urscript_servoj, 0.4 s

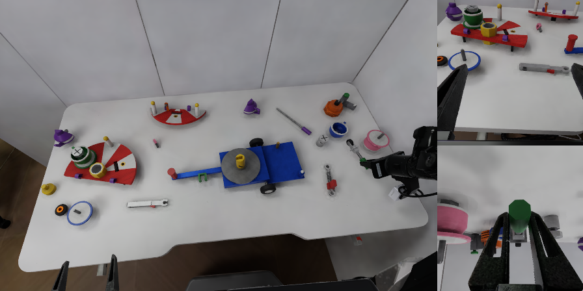R joints -28 106 -53 11 24 144, 344 -433 51, 51 15 -85, -26 97 1, 15. L joints 1 2 -2 2 1 -4, 117 335 140, 100 3 -7, 3 -100 5, 95. Camera 73 61 688, 51 -5 -86, -9 -100 0
servoj([-0.4827, 1.8587, -0.9319, 0.1985, 0.4257, 2.5095]) # right
rq_move(214) # right
servoj([0.0235, 0.0274, -0.0349, 0.0407, 0.0173, -0.0625]) # left
rq_move(0) # left

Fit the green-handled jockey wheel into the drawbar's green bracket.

servoj([-0.4860, 1.8479, -0.9302, 0.1934, 0.4273, 2.5073]) # right
rq_move(251) # right
